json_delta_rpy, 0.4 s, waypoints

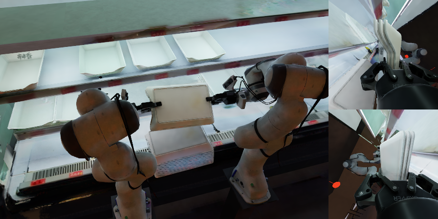R 303 -157 341, 4 100 0, 57 -2 -82, 75. L 301 96 374, 2 -100 3, -60 1 80, 43. Camera -560 295 1135, 72 -19 -67, -26 -97 0

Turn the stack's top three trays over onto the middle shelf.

{"right": {"position": {"x": -6.2, "y": 12.2, "z": 14.4}, "rotation": {"roll": -0.7, "pitch": -53.4, "yaw": 1.4}, "grip": 0.43}, "left": {"position": {"x": -1.8, "y": -9.0, "z": -12.2}, "rotation": {"roll": 0.7, "pitch": -53.6, "yaw": 0.4}, "grip": 0.03}}
